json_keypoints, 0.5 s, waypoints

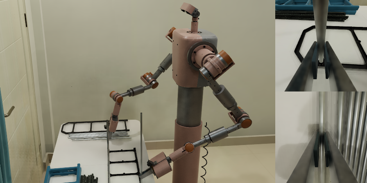R 513 -164 17, 26 0 -97, -1 -100 -1, 7. L 352 403 83, 86 4 -50, 5 -100 1, 8. Camera 523 1774 1061, -10 -93 -34, -99 11 0
{"right": {"points": [481.9, -165.0, 133.4, 513.0, -150.8, 17.6, 512.8, -178.1, 17.4]}, "left": {"points": [248.8, 398.1, 143.4, 353.1, 389.1, 82.9, 351.7, 416.9, 82.8]}}

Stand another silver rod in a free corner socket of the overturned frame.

{"right": {"points": [481.9, -165.1, 133.4, 512.9, -154.5, 17.5, 512.8, -174.5, 17.4]}, "left": {"points": [248.2, 398.2, 135.1, 352.6, 393.0, 75.3, 351.6, 412.9, 75.2]}}
